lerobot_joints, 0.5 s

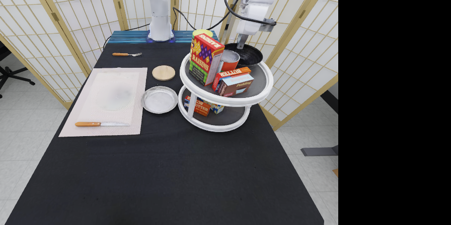R joints 20 18 13 -118 -35 144 32, 538 314 215, 33 -11 -94, 89 -31 34, 31. Camera 1039 40 459, -61 1 -79, 2 100 0
{"j1.pos": 19.8, "j2.pos": 18.3, "j3.pos": 13.0, "j4.pos": -118.4, "j5.pos": -34.7, "j6.pos": 143.9, "j7.pos": 31.9, "grip.pos": 39}

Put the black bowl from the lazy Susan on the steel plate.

{"j1.pos": 19.5, "j2.pos": 17.5, "j3.pos": 13.4, "j4.pos": -118.1, "j5.pos": -34.0, "j6.pos": 143.0, "j7.pos": 31.1, "grip.pos": 0}
